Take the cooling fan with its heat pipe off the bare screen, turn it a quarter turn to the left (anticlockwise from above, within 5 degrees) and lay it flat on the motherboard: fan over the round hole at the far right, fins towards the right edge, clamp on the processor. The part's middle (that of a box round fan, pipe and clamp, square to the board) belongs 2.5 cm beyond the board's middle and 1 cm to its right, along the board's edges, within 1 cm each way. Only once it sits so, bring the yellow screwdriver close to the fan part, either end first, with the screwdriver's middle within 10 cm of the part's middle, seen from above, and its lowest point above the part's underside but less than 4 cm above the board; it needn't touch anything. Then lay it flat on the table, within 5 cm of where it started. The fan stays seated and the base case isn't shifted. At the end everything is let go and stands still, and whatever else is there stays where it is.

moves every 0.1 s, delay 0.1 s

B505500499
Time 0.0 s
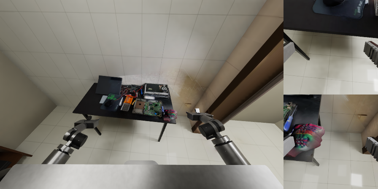C545 R605670366505567574600498496078e608636248 L387687358499567574600501501078e383639238 E500545

B510501499
B515502499
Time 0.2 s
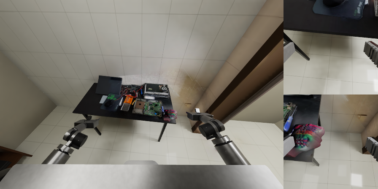C545 R605670366505567574600498495078e608636248 L387687358499567574600501501078e383639239 E500545

B518502499
B519503499
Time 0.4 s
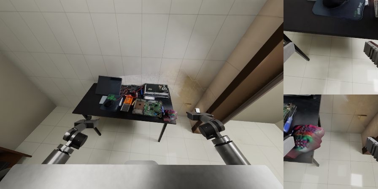C545 R605670366505567574600498495078e608636248 L387687358499567574600501501078e383639238 E500545

B520503499
B520503500
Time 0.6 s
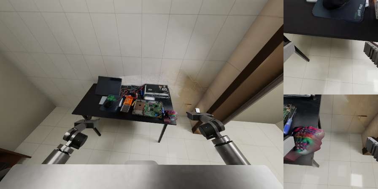C545 R605670366505567574600498495078e608636248 L387687358499567574600501501078e383639238 E500545

B520503500
B520503499
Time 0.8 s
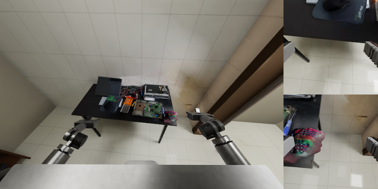C545 R605670366505567574600498495078e608636248 L387687358499567574600501501078e383639238 E500545

B520503499
B520503499
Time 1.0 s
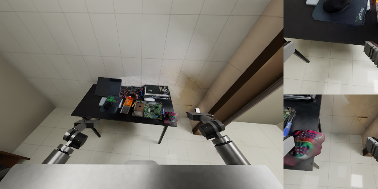C545 R605670366505567574600498495078e608636248 L387687358499567574600501501078e383639238 E500545

B520504499
B520504500
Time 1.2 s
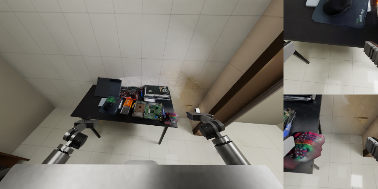C545 R605670366505567574600498495078e608636248 L387687358499567574600501501078e383639238 E500545

B519504499
B519503499
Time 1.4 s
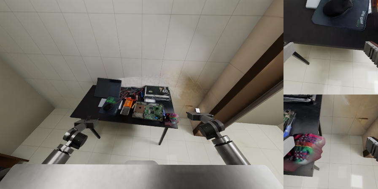C545 R605670366505567574600498495078e608636248 L387687358499567574600501501078e383639238 E500545

B519503499
B520503499
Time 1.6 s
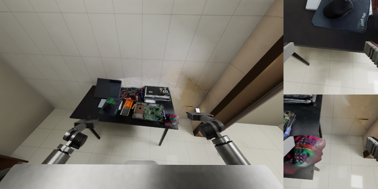C545 R605670366505567574600498495078e608636248 L387687358499567574600501501078e383639238 E500545

B520503500
B520503500
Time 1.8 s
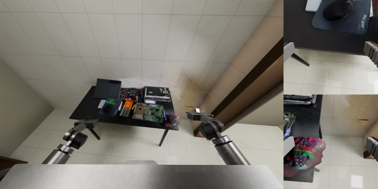C545 R605670366505567574600498495078e608636248 L387687358499567574600501501078e383639238 E500545

B520503499
B520503499
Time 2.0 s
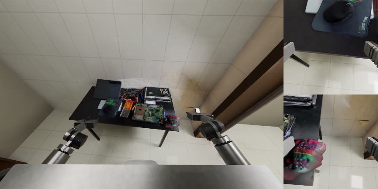C545 R605670366505567574600498495078e608636248 L387687358499567574600501501078e383639238 E500545

B520503499
B520504499
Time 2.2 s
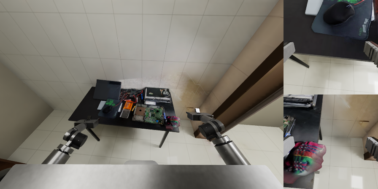C545 R605670366505567574600498495078e608636248 L387687358499567574600501501078e383639238 E500545

B520504499
B520504500
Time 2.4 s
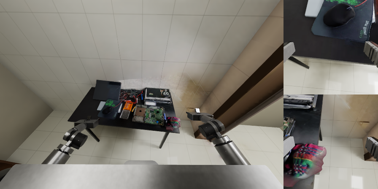C545 R605670366505567574600498495078e608636248 L387687358499567574600501501078e383639238 E500545

B520503500
B519503499
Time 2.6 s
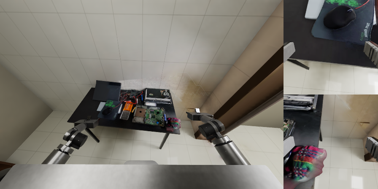C545 R605670366505567574600498495078e608636248 L387687358499567574600501501078e383639238 E500545

B519503499
B519503499
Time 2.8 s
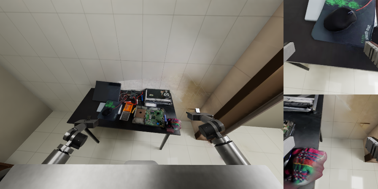C545 R605670366505567574600498495078e608636248 L387687358499567574600501501078e383639238 E500545

B520503500
B520503499
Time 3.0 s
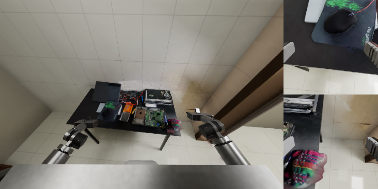C545 R605670366505567574600498495078e608636248 L387687358499567574600501501078e383639238 E500545

B520503499
B520503499
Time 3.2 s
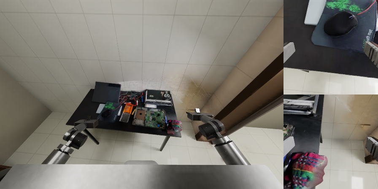C545 R605670366505567574600498495078e608636248 L387687358499567574600501501078e383639238 E500545

B520504499
B520504500
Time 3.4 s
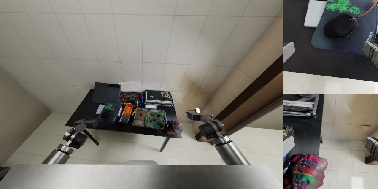C545 R605670366505567574600498495078e608636248 L387687358499567574600501501078e383639238 E500545

B520504499
B520503499
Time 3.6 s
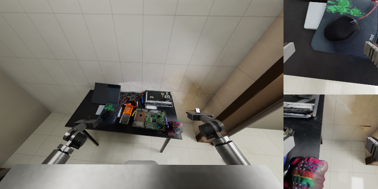C545 R605670366505567574600498495078e608636248 L387687358499567574600501501078e383639238 E500545

B520503499
B519503499
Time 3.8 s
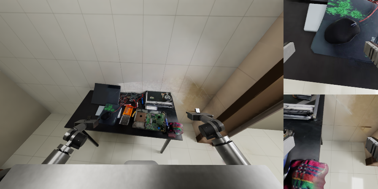C545 R605670366505567574600498495078e608636248 L387687358499567574600501501078e383639238 E500545

B519503499
B519503500
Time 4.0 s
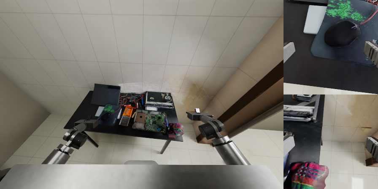C545 R605670366505567574600498495078e608636248 L387687358499567574600501501078e383639238 E500545

B520503500
B520503499
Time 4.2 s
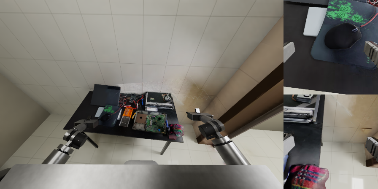C545 R605670366505567574600498495078e608636248 L387687358499567574600501501078e383639238 E500545

B520503499
B520504499
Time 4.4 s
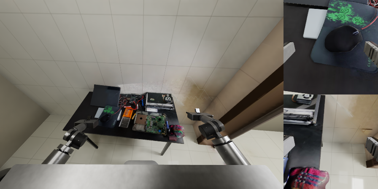C545 R605670366505567574600498495078e608636248 L387687358499567574600501501078e383639238 E500545

B520504499
B520504500
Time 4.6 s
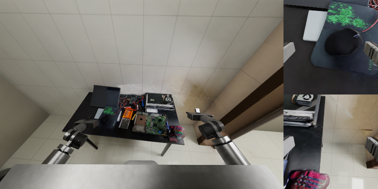C545 R605670366505567574600498495078e608636248 L387687358499567574600501501078e383639238 E500545

B520503500
B520503499
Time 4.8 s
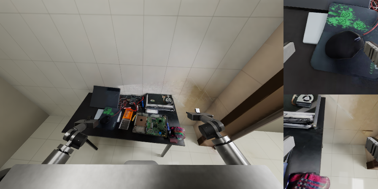C545 R605670366505567574600498495078e608636248 L387687358499567574600501501078e383639238 E500545

B520503499
B520503499
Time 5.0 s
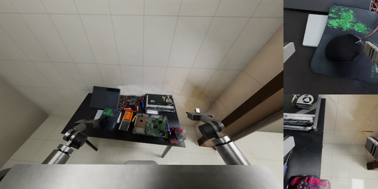C545 R605670366505567574600498495078e608636248 L387687358499567574600501501078e383639238 E500545

B520503499
B519503500
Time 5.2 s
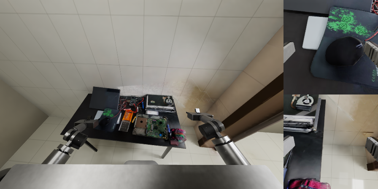C545 R605670366505567574600498495078e608636248 L387687358499567574600501501078e383639238 E500545

B519503500
B519504499
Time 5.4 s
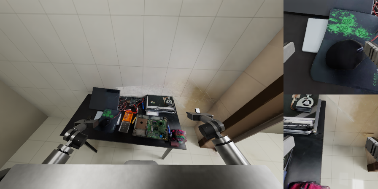C545 R605670366505567574600498495078e608636248 L387687358499567574600501501078e383639238 E500545

B520504499
B520504499
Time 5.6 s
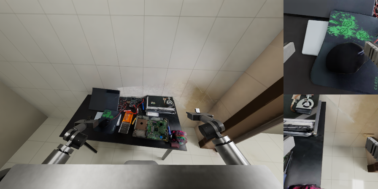C545 R605670366505567574600498495078e608636248 L387687358499567574600501501078e383639238 E500545

B520503499
B520503499
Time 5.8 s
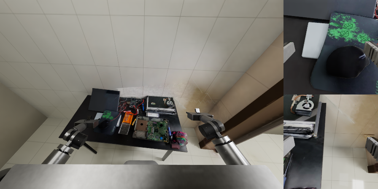C545 R605670366505567574600498495078e608636248 L387687358499567574600501501078e383639238 E500545

B520503499
B520503500
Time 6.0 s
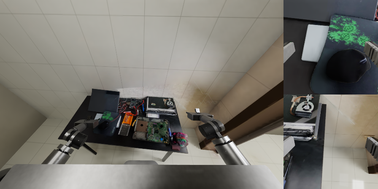C545 R605670366505567574600498495078e608636248 L387687358499567574600501501078e383639238 E500545

B520503500
B520503499
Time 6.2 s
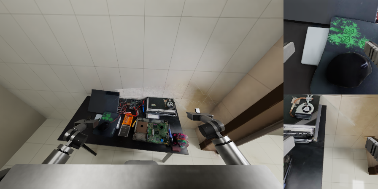C545 R605670366505567574600498495078e608636248 L387687358499567574600501501078e383639238 E500545

B520503499
B519504499
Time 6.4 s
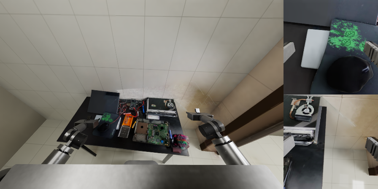C545 R605670366505567574600498495078e608636248 L387687358499567574600501501078e383639238 E500545

B519504500
B519504499
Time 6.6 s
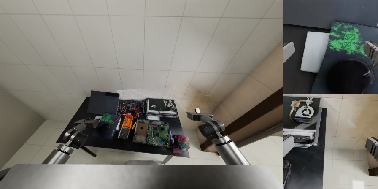C545 R605670366505567574600498495078e608636248 L387687358499567574600501501078e383639238 E500545

B520503499
B520503499
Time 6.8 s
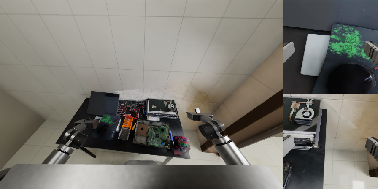C545 R605670366505567574600498495078e608636248 L387687358499567574600501501078e383639238 E500545

B520503499
B520503500
